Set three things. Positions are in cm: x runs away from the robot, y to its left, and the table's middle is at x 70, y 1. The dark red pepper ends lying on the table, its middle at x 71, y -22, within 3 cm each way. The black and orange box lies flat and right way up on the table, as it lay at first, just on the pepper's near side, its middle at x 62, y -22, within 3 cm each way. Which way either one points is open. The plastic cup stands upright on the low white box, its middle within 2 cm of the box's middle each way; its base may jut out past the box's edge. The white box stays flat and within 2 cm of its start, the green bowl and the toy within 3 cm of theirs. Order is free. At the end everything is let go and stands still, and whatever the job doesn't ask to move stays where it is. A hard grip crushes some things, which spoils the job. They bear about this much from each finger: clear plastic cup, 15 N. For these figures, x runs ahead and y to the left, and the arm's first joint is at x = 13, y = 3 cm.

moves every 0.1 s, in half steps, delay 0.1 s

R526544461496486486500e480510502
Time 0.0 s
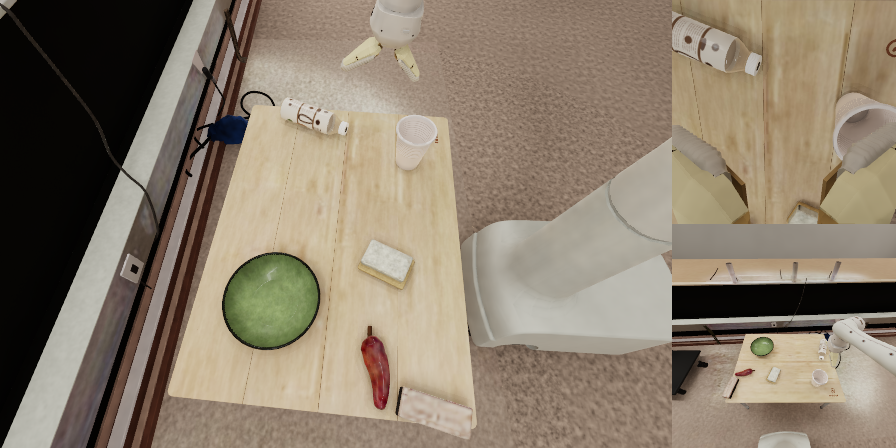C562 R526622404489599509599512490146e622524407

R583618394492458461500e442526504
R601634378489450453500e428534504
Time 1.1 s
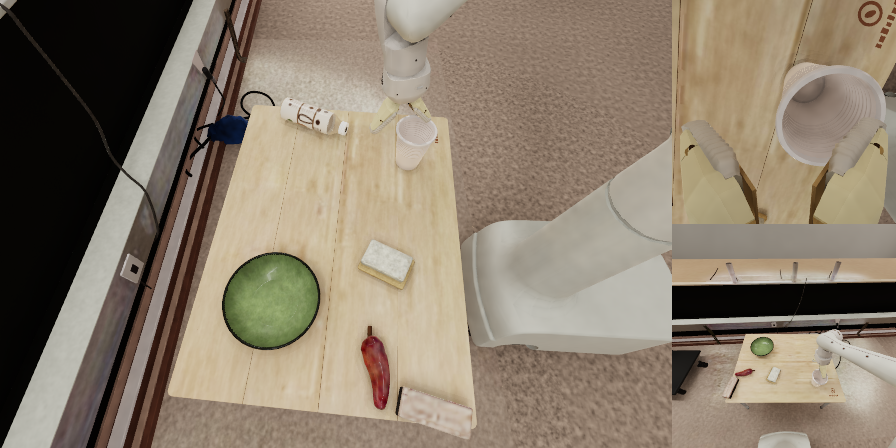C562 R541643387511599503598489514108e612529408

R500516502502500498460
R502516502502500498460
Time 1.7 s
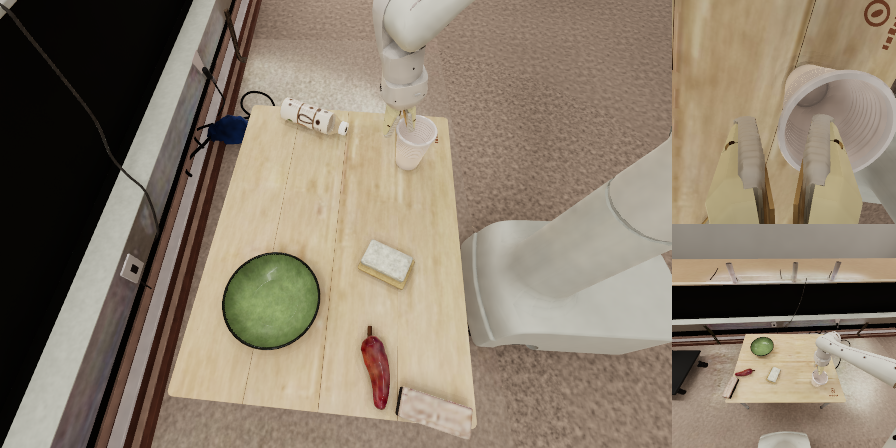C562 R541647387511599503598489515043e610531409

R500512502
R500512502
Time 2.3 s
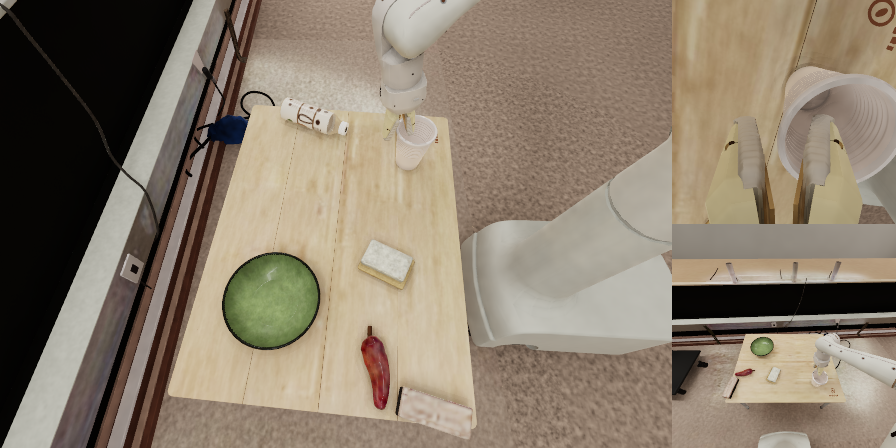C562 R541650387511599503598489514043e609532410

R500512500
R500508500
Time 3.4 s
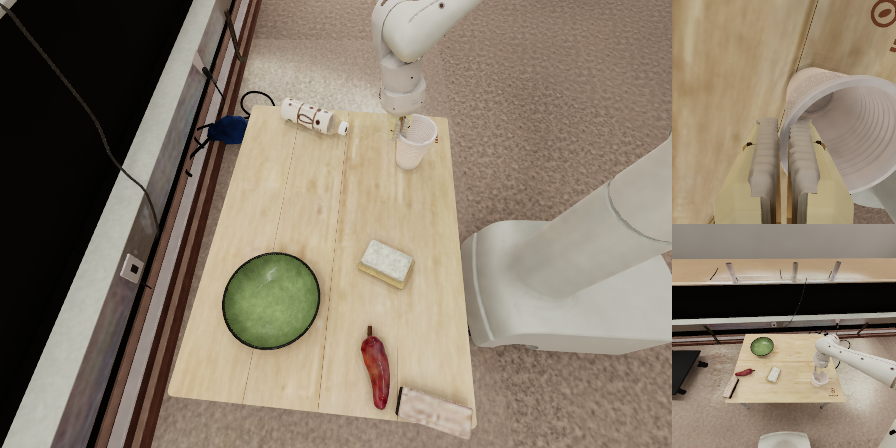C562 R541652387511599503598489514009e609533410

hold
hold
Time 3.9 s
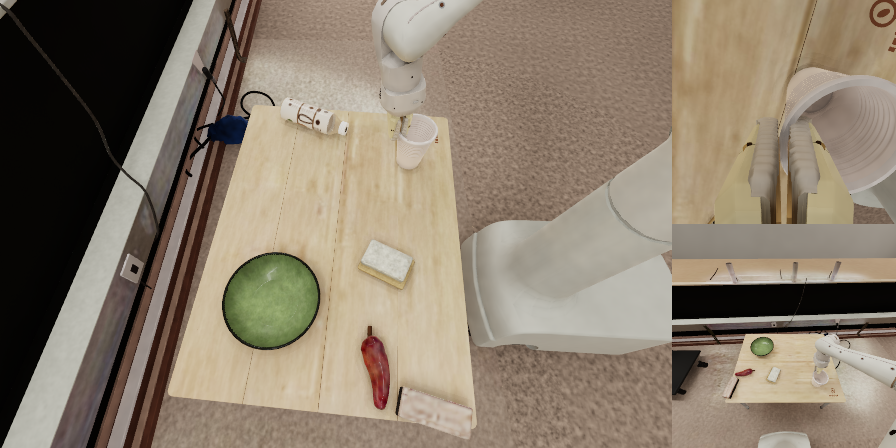C562 R542651387512599503598488514009e609532410

R498436498
R492436485
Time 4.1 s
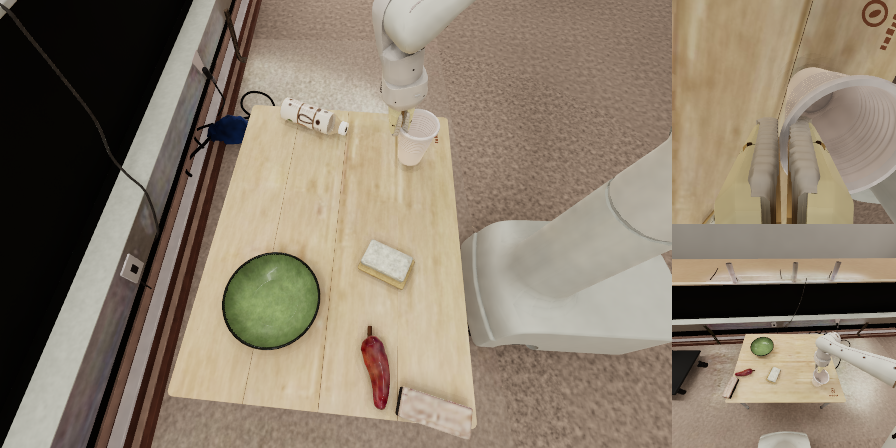C562 R542646387512599503598488514009e610530409

R489442471
R485444459
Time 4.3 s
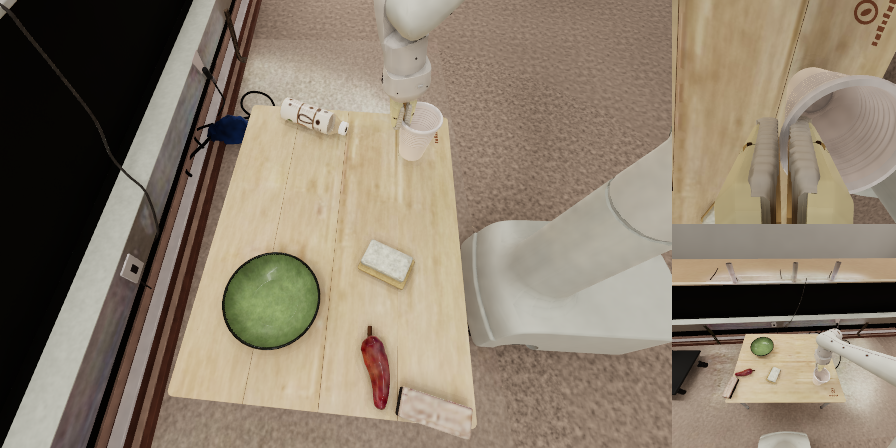C562 R541640386512599503598488514009e612528407

R485444457
R489464473
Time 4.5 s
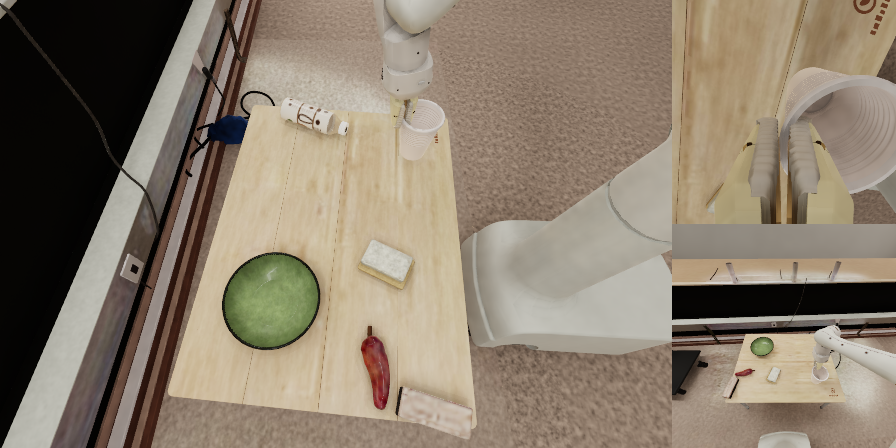C562 R540635382512599503598488514009e612526406

R495484491
R500496498
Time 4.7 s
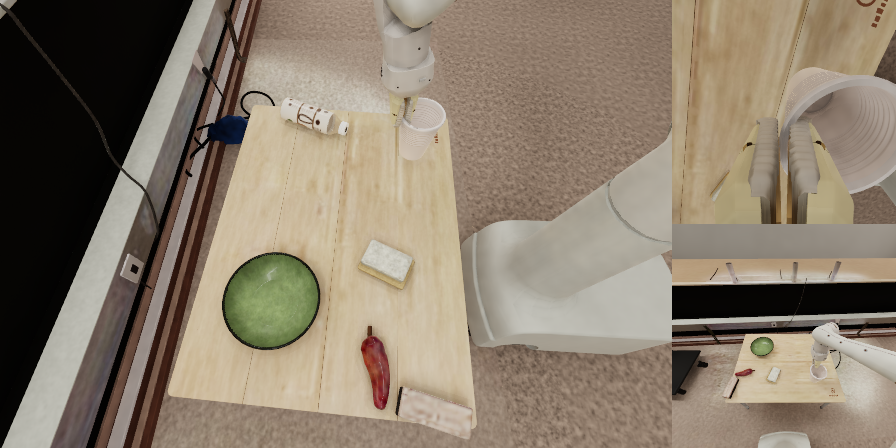C562 R539632380511599503598488514009e612524404

R500496498
R500496498
R500496498
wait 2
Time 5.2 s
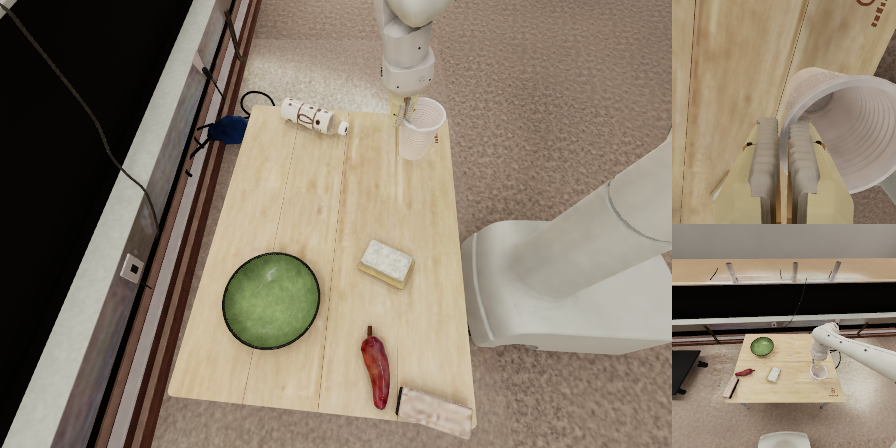C562 R539632380511599503598488514009e612524404

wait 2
R490502483e487500495
R463508438e450506483
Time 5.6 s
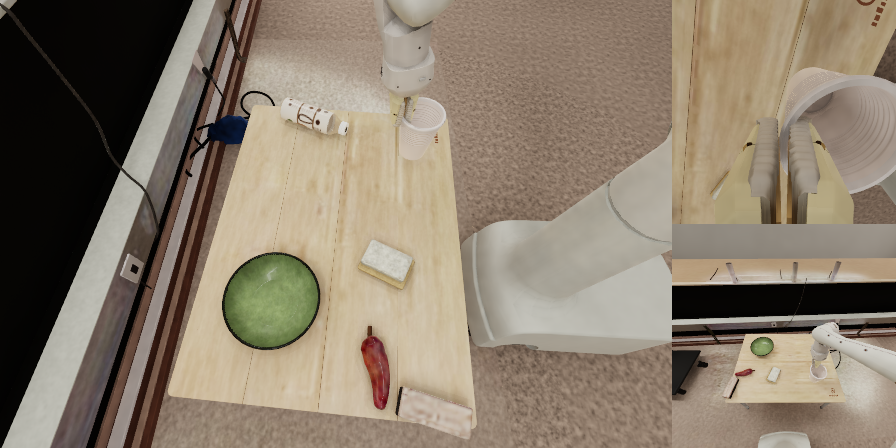C562 R539632379511599503598488514009e611524404

R434516377e405512464
R417524320e369516442
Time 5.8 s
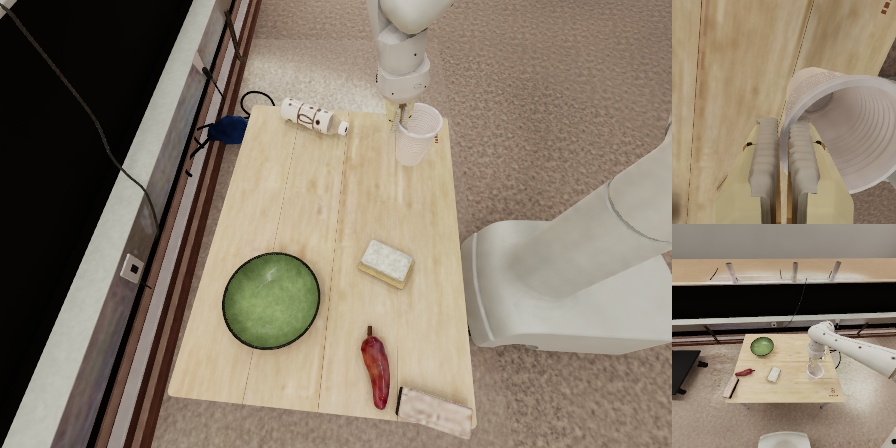C562 R534632372511599503599489512009e605525402

R421528283e354520418
R440528269500494500500e356520401
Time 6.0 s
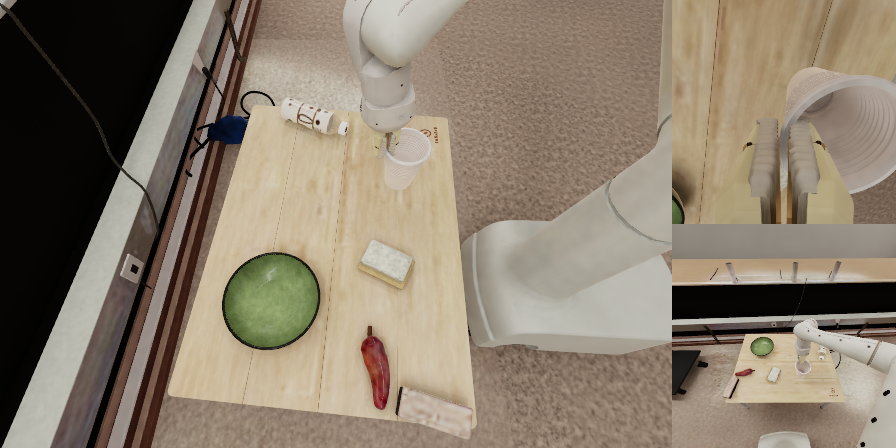C562 R526635353511599503599489512009e593527396

R463526281500494500500e374518397
R482522321500494500500e403516408
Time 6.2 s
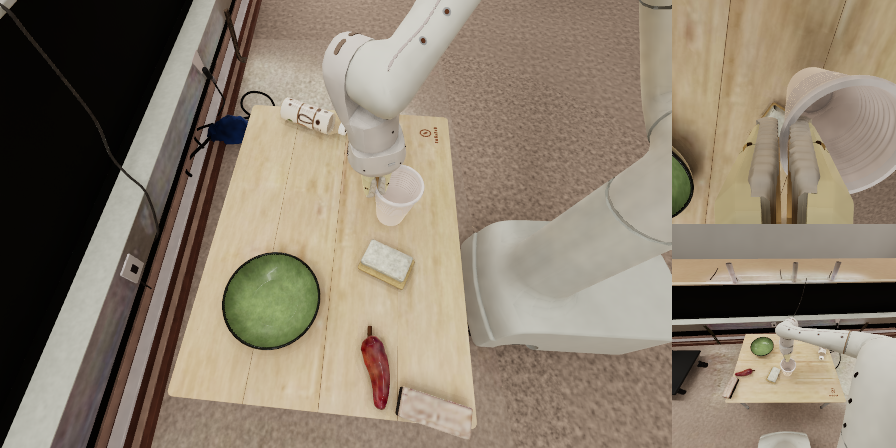C562 R521637331511599503599489512009e579528386

R493516386e439510436
R497508452e473506471
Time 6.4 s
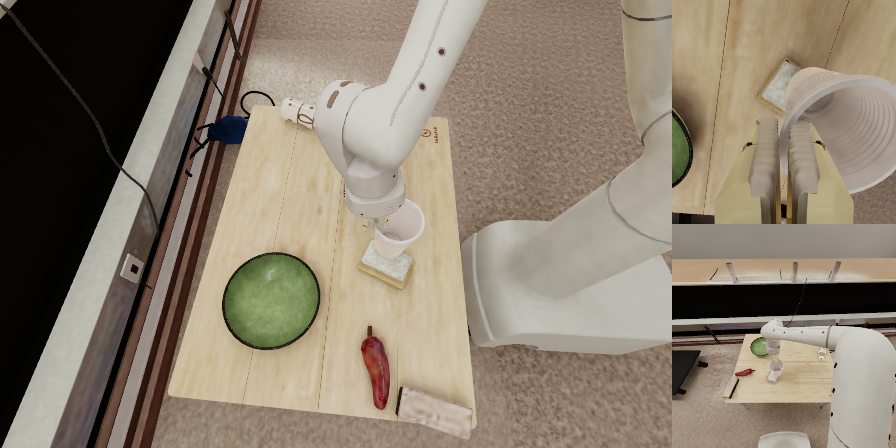C562 R520639315511599502598489514009e571530379

R497504490
R498504502
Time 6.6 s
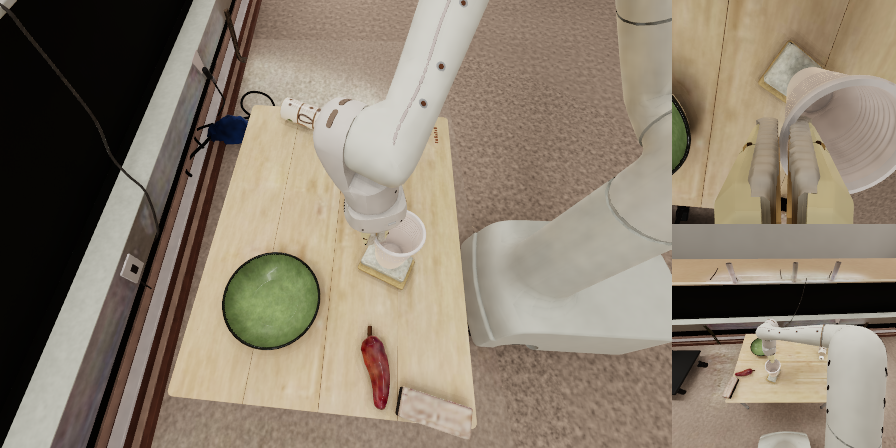C562 R520639311511599503598489515009e569530376

R500504502
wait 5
R498504500
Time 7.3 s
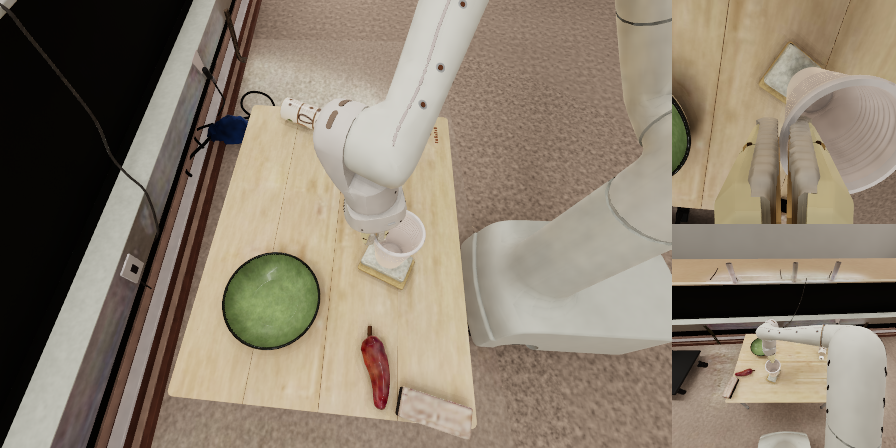C562 R520639311511599503598489514009e569530376

R498508500
R500510500
